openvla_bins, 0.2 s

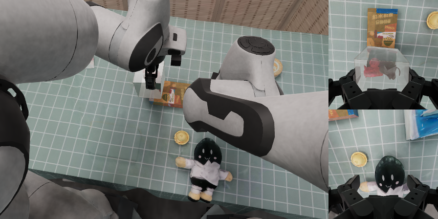R 136 63 740, -10 56 82, 97 25 -5, 85. L -34 -107 783, -1 37 93, -8 92 -37, 78. Camera 827, 0 -39 -92

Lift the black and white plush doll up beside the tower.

133 134 129 128 126 125 255 145 130 130 127 128 129 113
